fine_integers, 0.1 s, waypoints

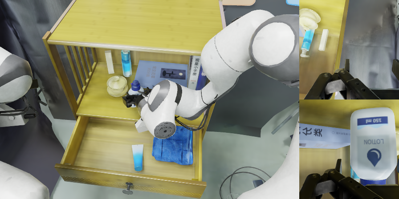R 543 100 235, 82 40 -41, -43 90 1, 88. L 338 424 440, 75 6 -66, -17 98 -9, 70. Camera -127 -38 960, 65 8 -75, 13 -99 0
54303,10049,23487,-4397,19584,2973,8760,33761,42439,44004,-2389,22838,-199,7003

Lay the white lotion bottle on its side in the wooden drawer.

54915,10871,22214,-4679,19779,2961,8711,33770,42436,44010,-2293,22829,-252,6969
